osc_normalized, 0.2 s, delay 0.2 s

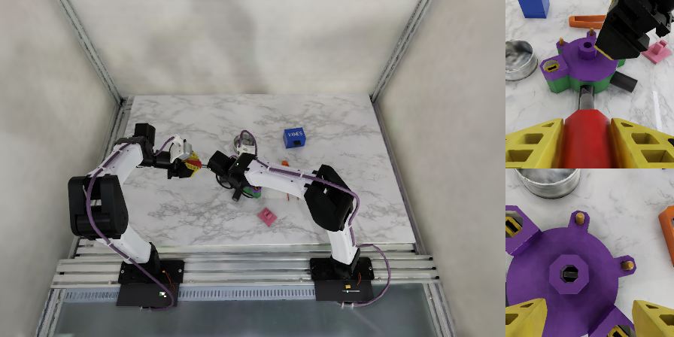R 306 -8 96, 56 -17 -81, -16 -98 10, 59. L 312 168 149, 12 -87 -48, -99 -14 1, 30. Camera -171 -4 943, 51 -2 -86, -1 -100 1

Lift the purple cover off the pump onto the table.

[-0.003, -0.002, -0.001, -0.008, -0.005, 0.005, -0.28, 0.000, 0.000, 0.000, 0.000, 0.000, 0.000, 1.00]
